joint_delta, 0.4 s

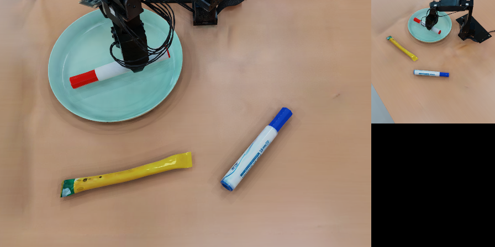R joints 136 4 9 71 -204, 89 -96 47, 8 -7 -99, -94 -32 -5, 17. Camera 327 -23 396, -38 -2 -93, 3 100 -4

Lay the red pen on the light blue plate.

R499497530457500484
